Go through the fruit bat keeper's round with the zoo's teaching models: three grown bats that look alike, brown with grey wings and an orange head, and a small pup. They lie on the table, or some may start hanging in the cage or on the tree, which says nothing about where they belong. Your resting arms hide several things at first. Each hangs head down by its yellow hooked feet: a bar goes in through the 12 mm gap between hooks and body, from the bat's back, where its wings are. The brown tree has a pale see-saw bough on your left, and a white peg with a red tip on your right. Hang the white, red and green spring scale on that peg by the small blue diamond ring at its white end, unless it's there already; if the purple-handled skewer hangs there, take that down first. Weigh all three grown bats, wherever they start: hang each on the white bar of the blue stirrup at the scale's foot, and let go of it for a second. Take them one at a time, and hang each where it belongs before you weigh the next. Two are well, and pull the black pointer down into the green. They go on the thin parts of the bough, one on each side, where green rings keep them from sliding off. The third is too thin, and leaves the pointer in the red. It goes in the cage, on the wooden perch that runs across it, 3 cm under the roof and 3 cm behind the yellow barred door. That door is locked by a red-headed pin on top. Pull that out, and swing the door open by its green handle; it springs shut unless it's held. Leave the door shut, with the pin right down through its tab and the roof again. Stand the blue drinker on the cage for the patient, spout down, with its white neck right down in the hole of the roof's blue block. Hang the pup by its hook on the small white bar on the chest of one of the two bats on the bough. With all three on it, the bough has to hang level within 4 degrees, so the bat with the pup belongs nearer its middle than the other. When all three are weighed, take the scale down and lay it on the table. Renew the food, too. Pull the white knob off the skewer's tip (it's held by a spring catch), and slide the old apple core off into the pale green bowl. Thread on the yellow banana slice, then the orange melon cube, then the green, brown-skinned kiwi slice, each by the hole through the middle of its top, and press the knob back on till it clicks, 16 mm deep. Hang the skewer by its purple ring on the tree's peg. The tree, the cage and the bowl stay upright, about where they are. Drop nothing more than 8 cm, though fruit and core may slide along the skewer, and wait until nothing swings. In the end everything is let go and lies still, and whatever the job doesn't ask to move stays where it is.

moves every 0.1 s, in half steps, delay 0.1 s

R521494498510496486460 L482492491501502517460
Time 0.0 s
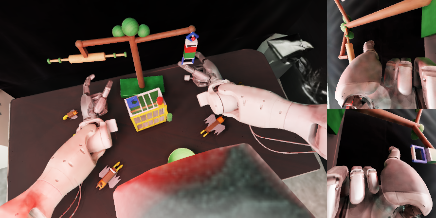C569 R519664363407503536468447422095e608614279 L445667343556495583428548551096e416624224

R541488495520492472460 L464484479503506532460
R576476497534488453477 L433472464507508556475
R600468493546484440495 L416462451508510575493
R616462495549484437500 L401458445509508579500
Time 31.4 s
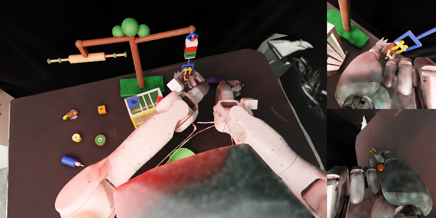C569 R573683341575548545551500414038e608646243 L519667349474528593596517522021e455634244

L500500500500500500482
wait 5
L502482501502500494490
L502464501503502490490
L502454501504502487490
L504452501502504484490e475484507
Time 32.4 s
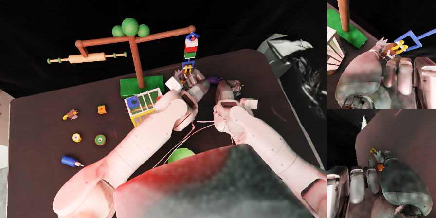C569 R573683341575548545551500414038e608646243 L520661349476528593597510521021e453634244

L504458501503504488490e478480510
L499464502504500495490
L501478496
L500488492
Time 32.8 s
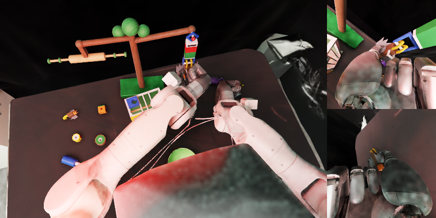C569 R573683341575548545551500414038e608646243 L520654348479528594598504520021e450632245

L503496482
L503498476
L504500470e479496494
L503500466e477496493
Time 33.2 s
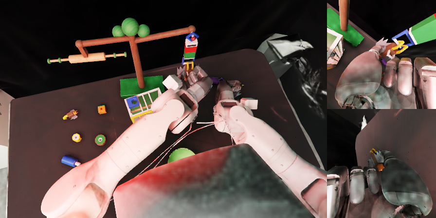C569 R573683341575548545551500414038e608646243 L521653343479528594598504520021e446633243

L486486463502502492490
L467476462502500484490
L432462470503498476490
L405450475504498470490
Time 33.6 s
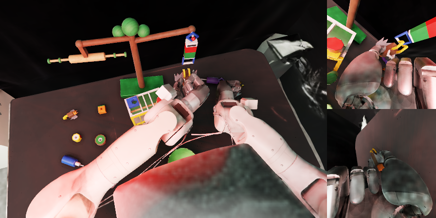C569 R573683341575548545551500414038e608646243 L511646335484529594597490520021e434632234

L385454482507498477490
L382464485506498485490
L377472486507500498490e442492427
L375478487506502508490e449490430
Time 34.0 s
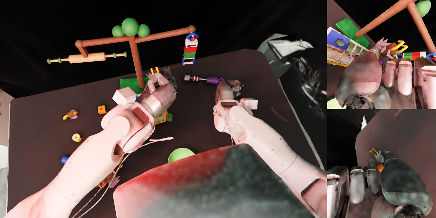C569 R573683341575548545551500414038e608646243 L489639332486526596596480520021e421630222

L375490485503504518490
L378492484504504524490
L374496483503504526490
L376498484501506525490e463462448
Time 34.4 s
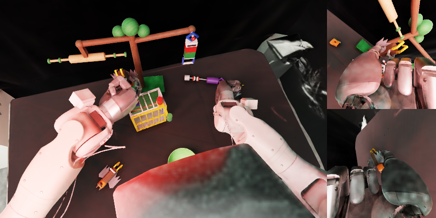C569 R573683341575548545551500414038e608646243 L462637328485522597599495516021e410623210

L375498485496504522490e471466454
L374502483492502521490
L389500489492500512490
L403498497491498502490
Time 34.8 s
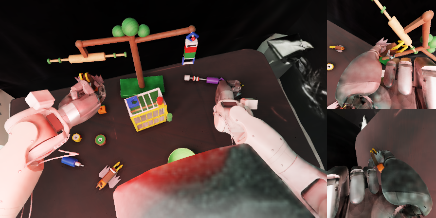C569 R573683341575548545551500414038e608646243 L436638325484524596599510514021e404616203

L435498511492498498490
L460498522497498497490
L484498529
L496498530
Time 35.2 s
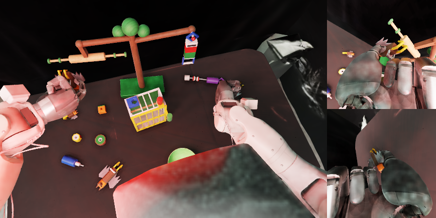C569 R573683341575548545551500414038e608646243 L426637329483528595598508515021e404614204

L501500517
L503500505
hold
hold
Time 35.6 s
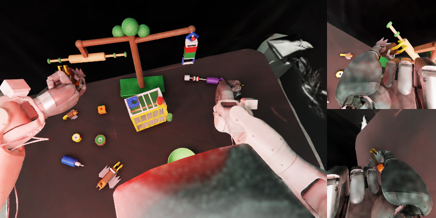C569 R573683341575548545551500414038e608646243 L426637331483528595598508515021e405615208

hold
L498498514
L496498530
L498498530
L500498523
L500498521
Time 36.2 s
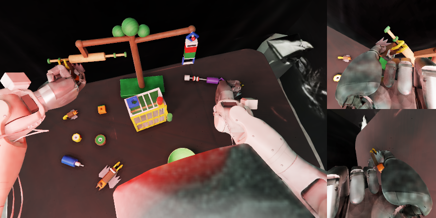C569 R573683341575548545551500414038e608646243 L425637338483528595598508515021e407616213

L500500521
L500506515
L500512506
L503514503500500492490
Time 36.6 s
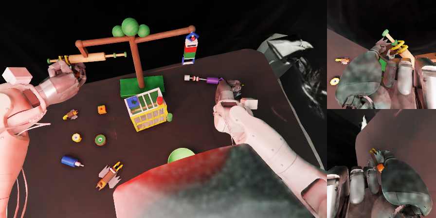C569 R573683341575548545551500414038e608646243 L425639340483528595599507515021e408618215

L506516502501500488490
L510516501501500482490
L513516499503500476490
L515512500503500476490
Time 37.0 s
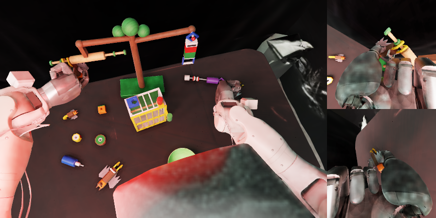C569 R573683341575548545551500414038e608646243 L427642340487528595599495515021e409620215

L514512502502500478490
L508506502502500486490
hold
hold
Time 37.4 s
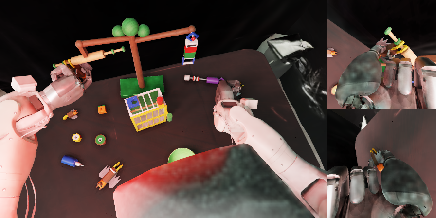C569 R573683341575548545551500414038e608646243 L428643341489529595598485515021e410622215

hold
L500500500500500500526
L500500500500500500526
L500500500500500500519
hold
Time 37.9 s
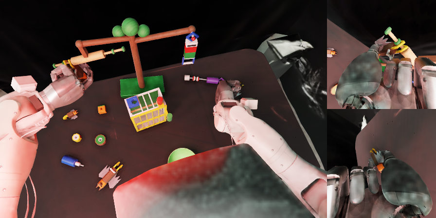C569 R573683341575548545551500414038e608646243 L428643341489529595598485515041e410622215

hold
hold
hold
R475500501506502502500 L502494480
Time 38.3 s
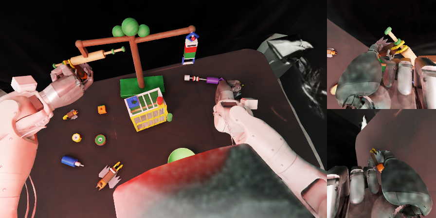C569 R573683341575548545551500414038e606646244 L428643341489529595598485515041e410621213

R452500501510502503500 L505488460
R437514497 L502488451
R429530492498498499500 L502486449
R450532494494498498500 L492492460506502523500
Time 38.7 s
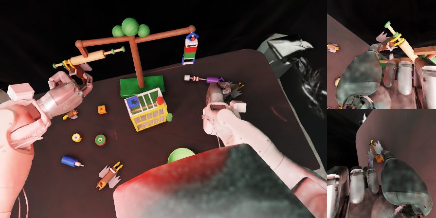C569 R560687340575547546551503414038e599650244 L429640330489527596598488515041e407620205

R476528495494500498500e466514497 L486500475512504545500
R492516498e477512492 L476494481521508566500
R496504499 L469494485525510580500
L470492487525512586500
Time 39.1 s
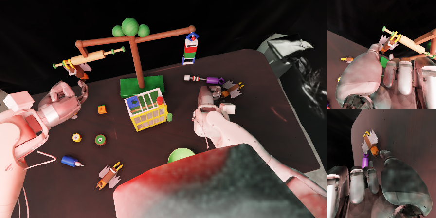C569 R558690339576548545551501414038e595651244 L425639327486508599595530511041e406619199

L470488489527514589500e477456479
L469486491524516590500e478452483
L467484491525518596500
L469484491523518596500
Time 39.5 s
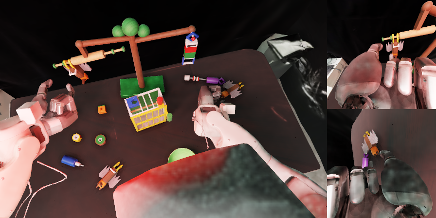C569 R558690340576548545551501414038e594652244 L418636325503483599554583513041e402612195

Re490506491 L471484492521518595500
Re488508490 L473482492518520597500
R499504498 L475482493518520599500
L476480491518518599500
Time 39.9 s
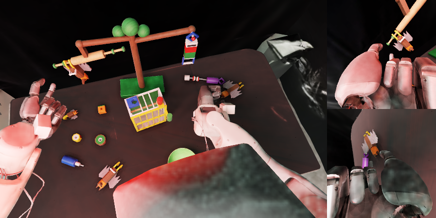C569 R557690339575548545551500414038e593652243 L412632323535484592477594525041e400605192

L476480491516516598500
L476480491516516598500
L476480489515516600500
L479480488515514600500
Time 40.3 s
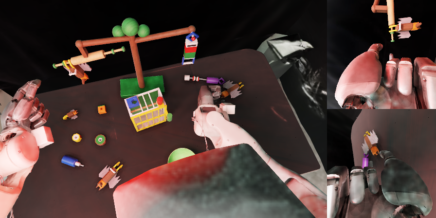C569 R558690340576548545551501414038e593652243 L407629321550504587428557539041e399601190

L479480488518512599500
L481480486518512599500
L481480486518510599500
Re490506491 L483482487517508586500
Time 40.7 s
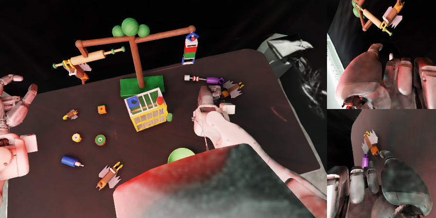C569 R558690340576547545551501414038e593653243 L403624318542531585416479550041e398598188

Re490506491 L485484485515508573500
L491490489511506551500
L493494494508502531500
L497496497504500516500
